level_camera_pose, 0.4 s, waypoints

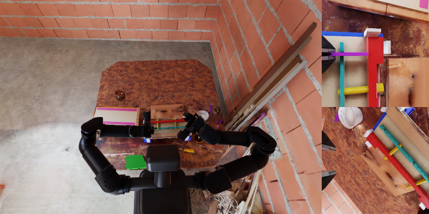R 170 1019 512, -8 75 65, -78 -45 43, 32. L -99 1220 483, -2 94 34, 100 0 5, 6. Camera 1328, -1 87 50, 100 1 0
R542755378492575565422455543032 L475805371498594534600500505006

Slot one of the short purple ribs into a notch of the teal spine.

R542755378492575565422455543033 L475806371498594534600500505000
